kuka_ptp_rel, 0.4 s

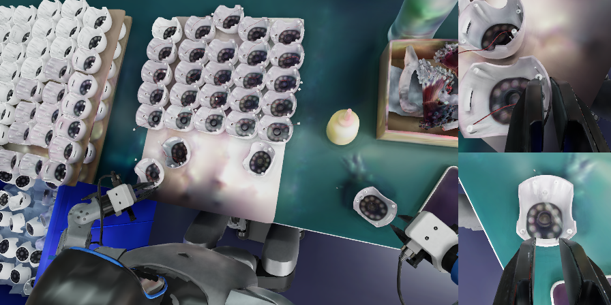R joints 5 -85 30 43 66 -37 81, 161 -350 65, 35 59 -72, 85 -53 -1, 19. L joints 49 46 33 -37 -15 4 -55, 145 195 46, 52 -57 -63, -83 -52 -21, 7. Camera 168 -186 709, 12 29 -95, 17 -95 -27

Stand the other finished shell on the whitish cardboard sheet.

R: GRIP(20.3)
L: PTP_REL {A1 -0.92, A2 -0.34, A3 -1.85, A4 1.87, A5 1.40, A6 -1.99, A7 0.11}
L: GRIP(0.0)
